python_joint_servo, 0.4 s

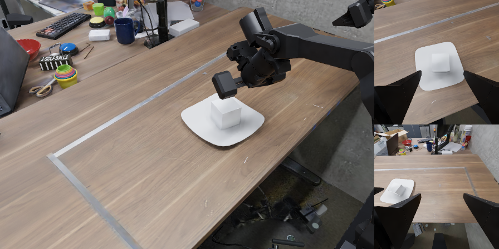R joints 0 69 73 -44 0 1, 352 -248 285, 76 0 -65, -1 -100 -1, 86. L joints -21 108 93 -40 0 0, 458 77 160, 53 -20 -83, -35 -94 0, 86. Camera 89 660 643, 52 -54 -67, -72 -69 -1
right.servo_j([0.004, 1.209, 1.275, -0.763, -0.002, 0.014])
right.gripper.move(0.086)
left.servo_j([-0.364, 1.891, 1.618, -0.701, -0.005, -0.005])
left.gripper.move(0.086)

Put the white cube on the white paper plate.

finish()
